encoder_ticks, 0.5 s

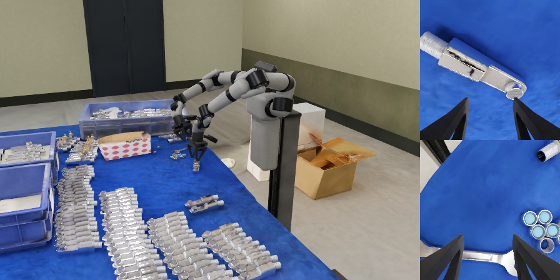R joints -52 75 -55 -107 15 -24 -80, 359 -193 78, -27 45 -85, 80 59 6, 51. L joints -105 28 -108 -95 -7 -18 -46, 391 51 64, 13 2 -99, -22 97 -1, 47. Camera 908 1703 787, -32 -88 -34, -94 34 0
1460,2896,1425,836,2219,1778,1143,51,854,2370,825,962,1963,1844,1519,47

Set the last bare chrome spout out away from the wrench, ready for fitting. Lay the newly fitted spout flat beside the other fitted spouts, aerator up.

1450,2863,1518,979,2051,1339,1031,51,835,2318,844,873,2223,2294,1436,48
